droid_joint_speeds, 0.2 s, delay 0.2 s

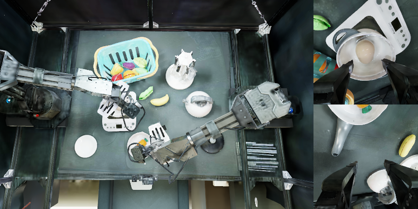R joints 26 25 -8 -15 83 8, -139 -61 105, 31 -6 -95, 89 37 27, 49. L joints -2 3 23 1 65 30, 0 142 101, 1 4 -100, -84 54 2, 53. Camera -197 -25 908, 23 -1 -97, 0 -100 1

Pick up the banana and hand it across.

[-0.30, -0.11, 0.25, -0.05, -0.28, -0.23, 0.19, -0.31, -0.25, 0.15, 0.22, 0.24, 0.31, 0.13]
